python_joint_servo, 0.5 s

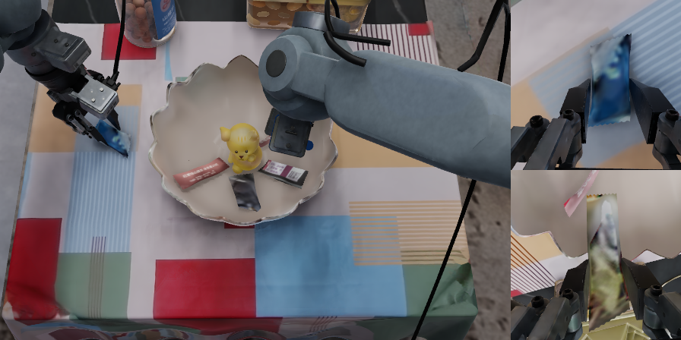R joints 72 78 -112 94 9 5 -42, 609 -72 119, 51 -2 -86, 21 97 10, 29. L joints 129 65 -58 -57 -59 -27 70, 569 222 18, -16 -27 -95, -86 51 0, 33. Camera 149 -1 868, 39 -2 -92, -1 -100 2
right.servo_j([1.250, 1.356, -1.954, 1.638, 0.149, 0.090, -0.741])
right.gripper.move(0.029)
left.servo_j([2.252, 1.138, -1.012, -0.997, -1.024, -0.465, 1.230])
left.gripper.move(0.033)

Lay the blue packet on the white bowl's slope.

right.servo_j([1.114, 1.441, -1.871, 1.535, -0.013, 0.170, -0.782])
right.gripper.move(0.000)
left.servo_j([2.253, 1.138, -1.012, -0.996, -1.024, -0.466, 1.230])
left.gripper.move(0.000)
